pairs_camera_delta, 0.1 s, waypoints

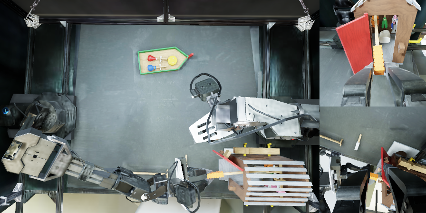R 147 73 577, -1 27 96, 93 -36 11, 20. L 166 224 662, 97 -11 22, 12 99 -6, 16. Camera 870, -2 -7 -100

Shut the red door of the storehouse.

R: position x=+0 y=+0 z=+0 rotation rx=+0.0 ry=+0.2 rz=+0.3 grip=-1 | L: position x=+6 y=-3 z=-1 rotation rx=+0.2 ry=+0.0 rz=+0.4 grip=-16
